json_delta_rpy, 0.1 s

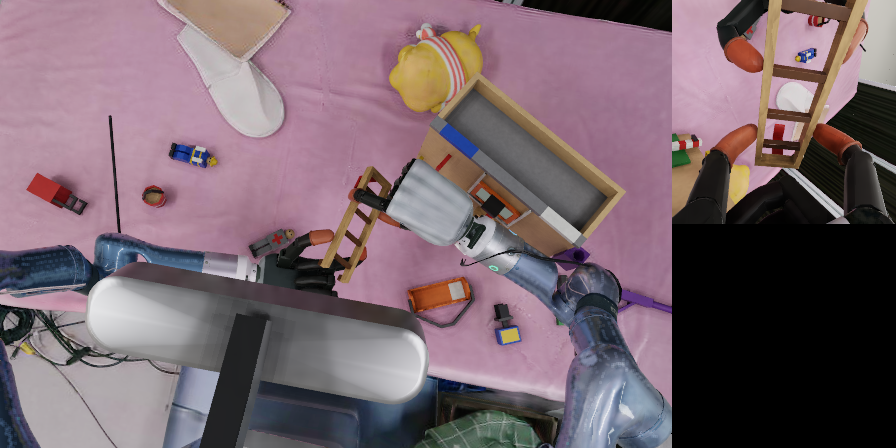R 416 -45 279, 24 64 -73, 15 72 68, 47, tips 29 97 122, 23 136 141, 4 69 73, -14 77 67, -32 79 67. L 356 -20 282, 54 -57 62, -9 -77 -63, 47, tips -17 89 124, -3 130 151, 7 71 81, 25 77 72, 45 80 77. Camera 228 -36 1111, 18 4 -98, 20 -98 0

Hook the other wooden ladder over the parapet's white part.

{"right": {"grip": 0.00}, "left": {"grip": 0.04}}
